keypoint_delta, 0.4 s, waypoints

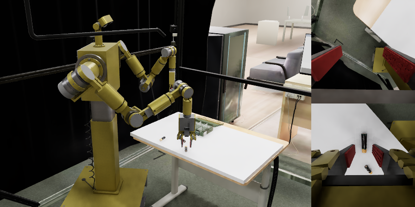R 177 828 1580, 3 98 21, -100 1 10, 40. L 124 746 2209, 1 100 1, -11 1 -99, 83. Camera 861, 0 34 94, 100 0 0

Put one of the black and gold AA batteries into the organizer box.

R500514498462501502535499494 L500500500500500500500500500
